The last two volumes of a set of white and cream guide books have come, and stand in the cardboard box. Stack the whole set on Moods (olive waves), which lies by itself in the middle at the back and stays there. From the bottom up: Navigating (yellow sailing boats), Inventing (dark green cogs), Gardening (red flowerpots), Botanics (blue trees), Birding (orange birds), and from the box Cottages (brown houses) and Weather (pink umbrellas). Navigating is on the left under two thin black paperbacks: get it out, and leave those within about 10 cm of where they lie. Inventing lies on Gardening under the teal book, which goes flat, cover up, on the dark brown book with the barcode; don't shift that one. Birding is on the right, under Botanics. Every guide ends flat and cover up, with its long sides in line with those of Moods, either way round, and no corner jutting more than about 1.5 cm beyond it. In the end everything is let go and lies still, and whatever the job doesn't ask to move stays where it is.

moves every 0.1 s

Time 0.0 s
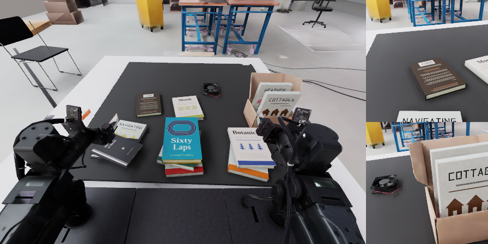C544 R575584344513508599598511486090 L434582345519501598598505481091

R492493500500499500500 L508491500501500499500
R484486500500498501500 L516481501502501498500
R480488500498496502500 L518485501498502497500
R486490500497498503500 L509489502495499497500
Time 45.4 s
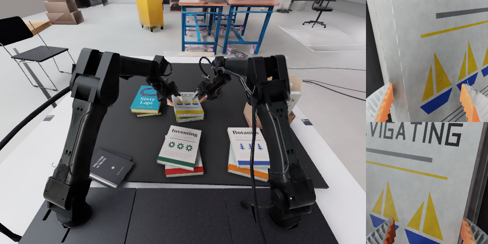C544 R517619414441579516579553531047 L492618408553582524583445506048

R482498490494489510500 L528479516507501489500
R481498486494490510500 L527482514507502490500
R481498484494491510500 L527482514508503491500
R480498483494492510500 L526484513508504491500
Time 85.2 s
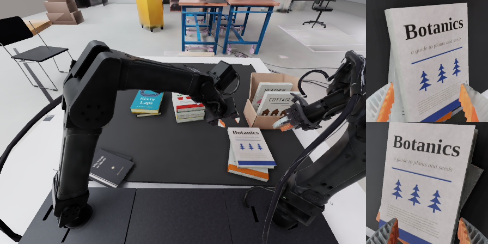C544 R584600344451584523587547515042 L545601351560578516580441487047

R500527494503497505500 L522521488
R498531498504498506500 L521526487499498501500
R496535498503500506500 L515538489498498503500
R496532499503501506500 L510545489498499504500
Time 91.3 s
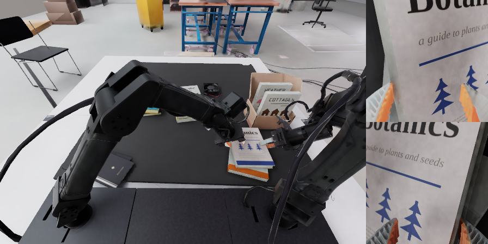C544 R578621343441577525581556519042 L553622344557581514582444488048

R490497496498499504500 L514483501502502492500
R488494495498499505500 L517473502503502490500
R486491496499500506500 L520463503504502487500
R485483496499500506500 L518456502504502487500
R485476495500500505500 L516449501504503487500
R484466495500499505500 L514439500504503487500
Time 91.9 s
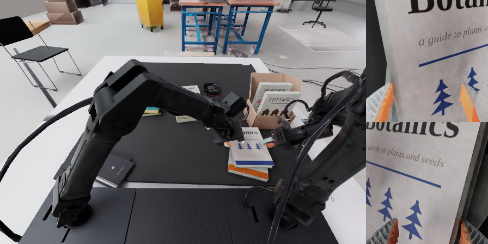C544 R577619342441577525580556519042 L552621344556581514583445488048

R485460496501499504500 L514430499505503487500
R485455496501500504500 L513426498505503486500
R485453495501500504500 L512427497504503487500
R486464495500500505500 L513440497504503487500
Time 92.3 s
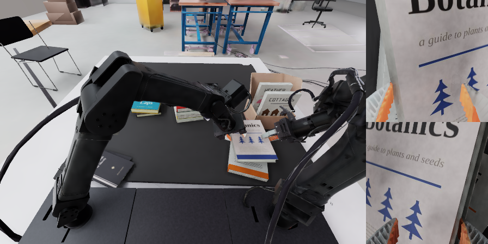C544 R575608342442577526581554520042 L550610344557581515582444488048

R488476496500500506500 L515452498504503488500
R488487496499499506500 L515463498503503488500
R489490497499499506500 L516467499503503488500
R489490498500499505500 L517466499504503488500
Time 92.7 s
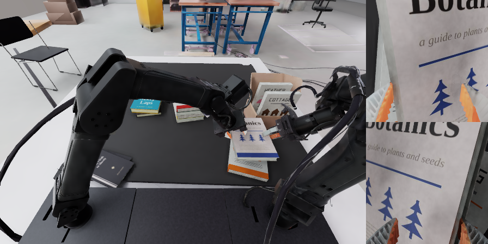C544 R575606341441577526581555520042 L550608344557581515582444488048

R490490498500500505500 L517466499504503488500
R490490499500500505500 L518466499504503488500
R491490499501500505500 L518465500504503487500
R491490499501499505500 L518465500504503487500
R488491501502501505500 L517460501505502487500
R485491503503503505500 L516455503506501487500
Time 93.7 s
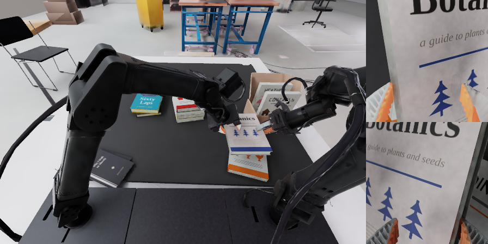C544 R569603346442578525581554521042 L544604349555582515583445491048

R470483538504499507500 L495458521503504486500
R470487539504499506500 L494464519503505487500
R471486540505499505500 L494466518503505487500
R472484542507499503500 L495467517503506488500
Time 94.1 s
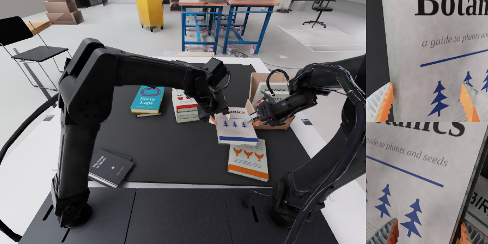C544 R562602354441577522580556521042 L536602357555582516583445494048

R473484544508499502500 L496466517504506487500
R474484546509499500500 L497465517504507487500
R473483547509499500500 L498467517504507488500
R472481549510498501500 L498468517503507488500
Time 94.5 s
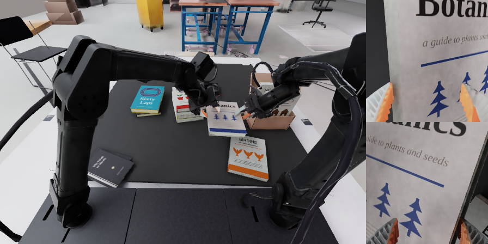C544 R554602363441578519580555522042 L529601366555581518583445496048

R471480550511498501500 L498472518502506489500
R469479551512498502500 L497479517501507490500
R468478550513498502500 L497486516500507491500
R467477551514497503500 L496492514498507493500
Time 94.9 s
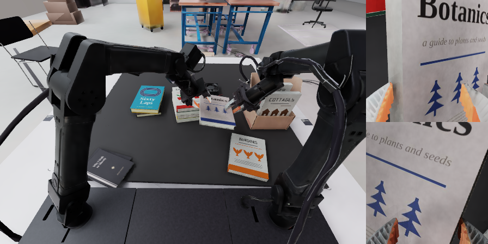C544 R545601372442580516581555522042 L520596377557579523582443496048

R466475552514497503500 L496496513497507494500
R466474553515497503500 L495500511496507494500
R465473550514497504500 L493503509495507495500
R464473547513496504500 L493504507494507495500
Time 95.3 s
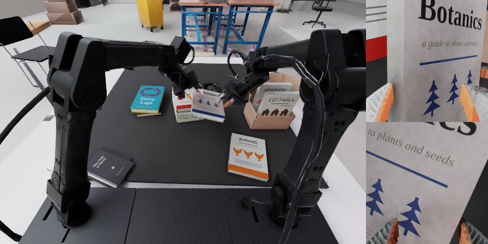C544 R538601382442580515581554523042 L513594387557578525581442497048

R464472548513496504500 L493504507494507495500
R463472549514496504500 L493504507493507495500
R463472550514496504500 L492505507493507496500
R463472550515496504500 L493506506493507496500
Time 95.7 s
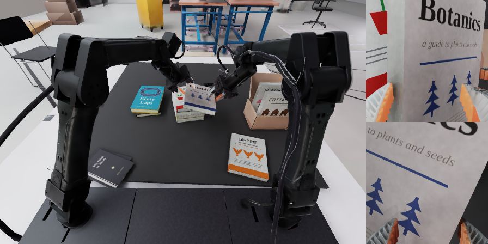C544 R530600391442580513580554524042 L505592396556578527581442499048

R463472550515496504500 L493508506492507496500
R465474547515496504500 L494510503491507496500
R471475540515497504500 L500511496491508496500
R474477536515497504500 L503514492491508496500
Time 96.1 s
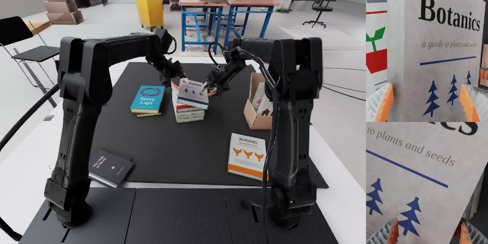C544 R524599399442580512580554525042 L499592403555578529582442500048

R477479534515497504500 L506516489491508496500
R477479536516497504500 L506516491491507495500
R477479535516497504500 L506517491491507495500
R478477532516497504500 L507515489491507495500
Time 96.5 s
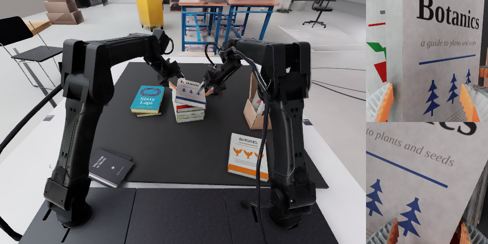C544 R521601402442581510580554525042 L496593407555578528582442500048

R480477531517497504500 L510515488492507495500
R481477531518497505500 L511515487492507496500
R482478532518498505500 L512515488493507495500
R481479533518498505500 L512516490493507495500
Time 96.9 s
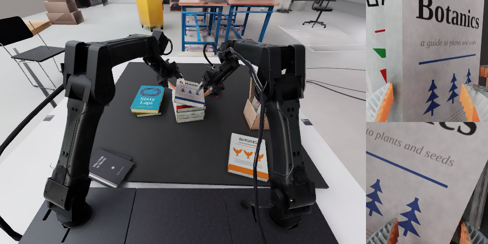C544 R520602404442581510580554525042 L495595408555579527582442500048

R481477533519497505500 L512515489493507495500
R482475531519497505500 L513513488494506495500
R482473529519497505500 L513511486494506495500
R483472528519497505500 L514510486494506495500
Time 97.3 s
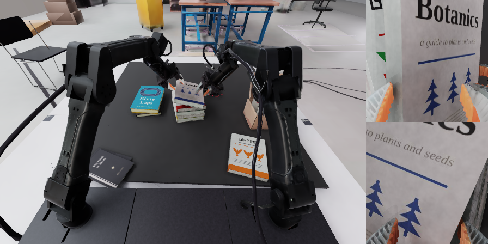C544 R519604405442581509580554524042 L495596409556579527582442500048

R483472528519497505500 L514510486494506495500
R483472528519497505500 L514510486494506495500
R483473527518497505500 L513509486494506495500
R483476525517497505500 L513510486494506495500
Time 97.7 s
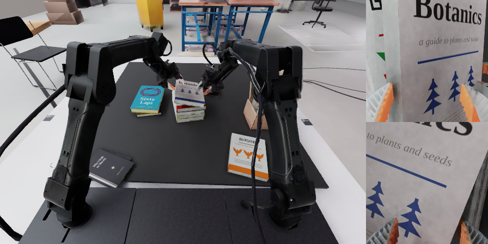C544 R520602406443581511581553525042 L495596409556579527582442500048

R483476524517497505500 L514509486494506495500
R483478523516497505500 L514510486494506495500
R483478523516497505500 L514510486494506495500
R482466527523501508500 L512518480490510497500
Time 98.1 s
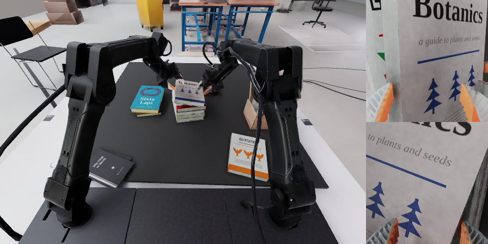C544 R520602406443581512581553526042 L495596409556579527582442500048

R481453532530504511500 L510527475486513499500
R481467533527504510500 L511530481488513498500
R480473536524502508500 L511527487491510496500
R479480539522499507500 L511524490493508495500
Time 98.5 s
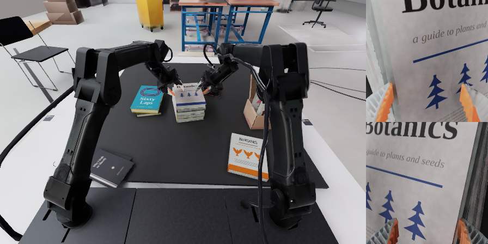C544 R519603409442578521581553525042 L494604408555581518583444499048

R479486535519498506500 L511520494495506494500
R483493530516498505500 L509523491494505496500
R486496526513499503500 L507528488492504498500
R495498526512501501500 L499532487490502502500
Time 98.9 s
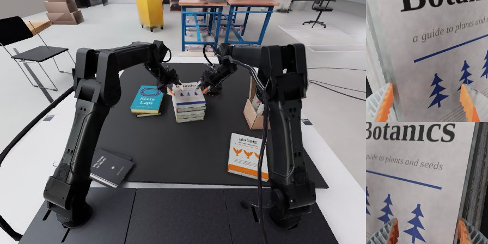C544 R519604411441578523581553526042 L494604408556581518582443498048

R503502527511503498500 L490536488489500505500
R513503529511505497500 L481538488488499507500
R522504531511506495500 L471538488488498509500
R523498523508505496500 L472520491492498507500
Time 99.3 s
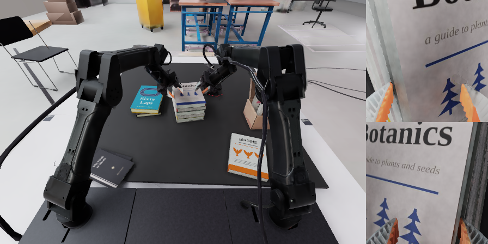C544 R518605412441577524581553527042 L493607408556581516583444498048

R523493517505504497500 L475506492495498505500
R521489512503503498500 L477498493496498504500
R521491514504503498500 L478498492496498504500
R521495512503503497500 L480492493497499504500
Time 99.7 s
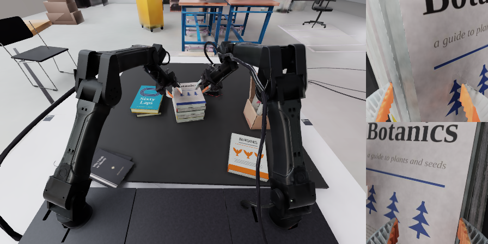C544 R519602411440577521580555526042 L492608409556581517583444498048

R521497511503502497500 L481488494498499503500
R520497512504502497500 L482484495499499503500
R520497513504503497500 L481484495499498502500
R520499514504503497500 L481484494498498502500
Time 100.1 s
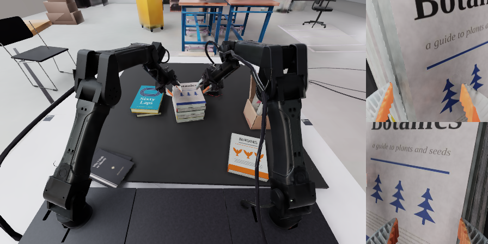C544 R519601409439577518579556525042 L492606410557581518582443496048

R520498515505503497500 L481483494498498502500
R520498515505503497500 L482484495498498503500
R521499515505503496500 L482485494498498503500
R520499516506503496500 L482489493498498503500
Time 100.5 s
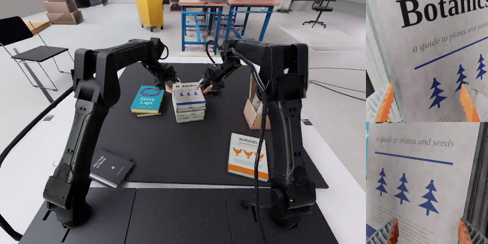C544 R520599407438577515578558523042 L492601411558579520581442494048

R519500518507503496500 L481494491497498504500
R519502519507503496500 L481496491496498504500
R519502520507503496500 L481498491496497504500
R519502520508504496500 L481499491495497504500
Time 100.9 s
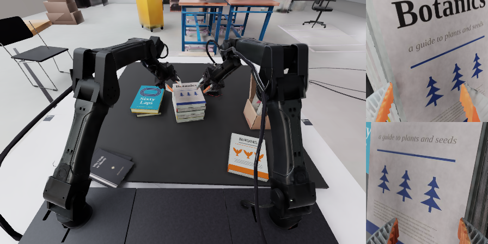C544 R520599407438577514578558523042 L492600411558579520581442493048

R519502520508504496500 L481499491495497504500
R517503519507504496500 L483500492496497504500
R512503514506502496500 L488503493496498503500
R506503509504501497500 L494505495497499503500
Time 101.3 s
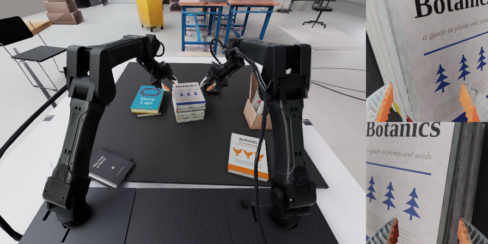C544 R524599411440578520580555524042 L487598409556580520582443496048

R501502505502500498500 L498506498
R500501502 L500505500
L501504501
R499498500 L501503501
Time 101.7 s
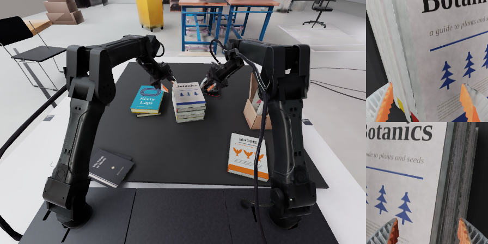C544 R525600411442578521581554524042 L487599408555581519583445498048

R499497500 L501503501
R499497500 L502502501
L501502501
L501502502
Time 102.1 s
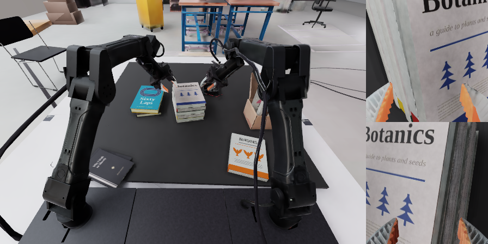C544 R525600412441578522581554525042 L487599408555581519583445497048

L500502502
L501502501
L501502501
L501502501
L500502502
L501502502
L501502501
L501502501
L500503501
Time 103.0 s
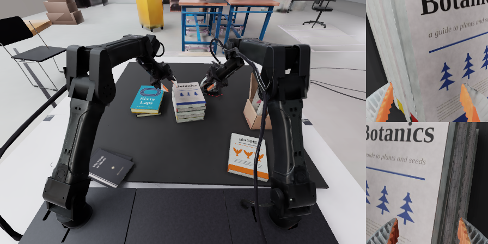C544 R525600412442578521581554525042 L487599409555581519583444497048

L500503500
L500502500
hold
hold
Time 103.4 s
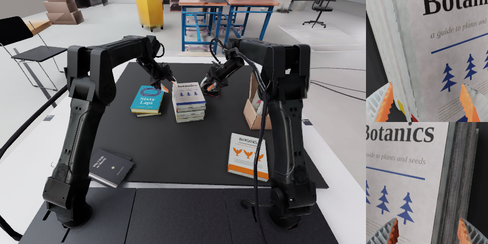C544 R525600412442578521581554525042 L487599409555581519583445497048

hold
R504495495503500501500 L502486500501501499500
R510490490506501501500 L503472500
R516492481506502501500 L509463492502502499500
R521484479509503501500 L512462480501503500500
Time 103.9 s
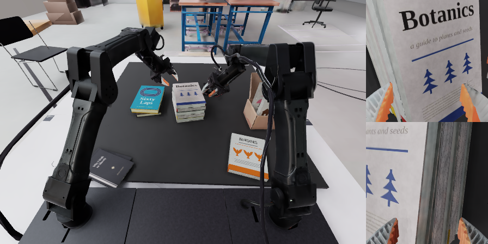C544 R528605405442579518581554521042 L488592411556580523582444494048

R516477489511502501500 L511477476498503501500
R516480489511502501500 L518479470499504500500
R517488485510503501500 L522477469502503499500
R521496475507504500500 L525480465503503498500
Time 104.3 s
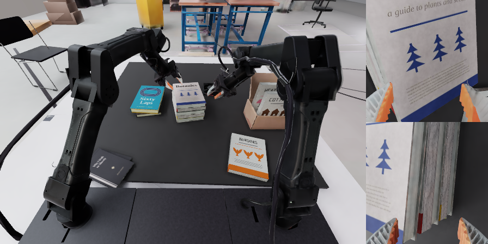C544 R532603400442578523582554521042 L493593404556581516583444493048

R524494474508504500500 L528482467505503498500
R524490478509504500500 L529486471506503497500
R523491477509504500500 L528489473505502498500
R523493476509503500500 L527491473505502498500
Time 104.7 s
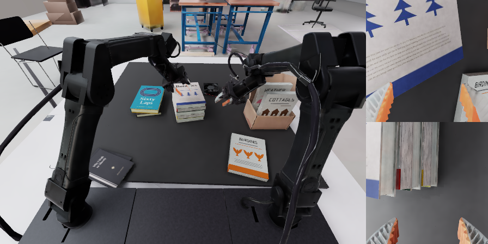C544 R541606388444578527583553517042 L504594392557581513582444488048

R523496474508503500500 L527491473505501498500
R522497474508503500500 L527490472505501497500
R522497474508503500500 L528489472505501497500
R522497474508503500500 L527489473505501497500
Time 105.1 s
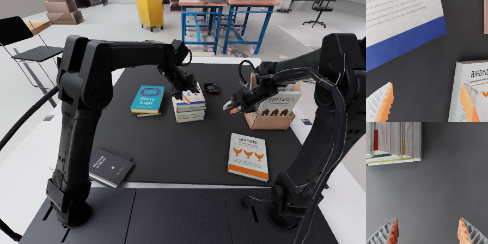C544 R549608378445578531584553514042 L513597382557581510582444484048

R522498473507503500500 L527490473504501497500
R522499473507503499500 L526491472504501497500
R522500472506503499500 L526491472504501497500
R521502470505502499500 L526491471504501497500
